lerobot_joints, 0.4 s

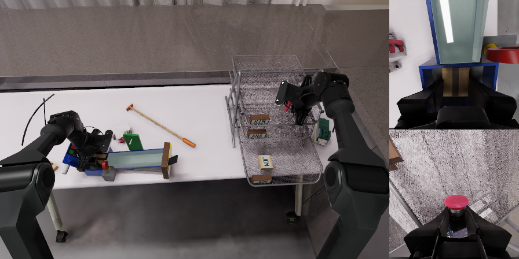R joints -11 115 -110 4 60 -84, 509 -374 180, 45 -5 -89, 85 -28 45, 27. L joints 5 124 -89 -8 62 108, 411 322 27, -1 -10 -100, -99 14 0, 42. Camera 7 -2 773, 57 -4 -82, -4 -100 1
{"right_j1.pos": -10.7, "right_j2.pos": 114.9, "right_j3.pos": -109.7, "right_j4.pos": 3.6, "right_j5.pos": 60.3, "right_j6.pos": -84.1, "right_grip.pos": 27, "left_j1.pos": 4.7, "left_j2.pos": 124.1, "left_j3.pos": -89.0, "left_j4.pos": -8.0, "left_j5.pos": 61.7, "left_j6.pos": 107.6, "left_grip.pos": 42}

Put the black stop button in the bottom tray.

{"right_j1.pos": -10.8, "right_j2.pos": 111.4, "right_j3.pos": -105.1, "right_j4.pos": 3.7, "right_j5.pos": 61.9, "right_j6.pos": -83.7, "right_grip.pos": 17, "left_j1.pos": 4.7, "left_j2.pos": 124.1, "left_j3.pos": -89.0, "left_j4.pos": -8.0, "left_j5.pos": 61.7, "left_j6.pos": 107.6, "left_grip.pos": 35}
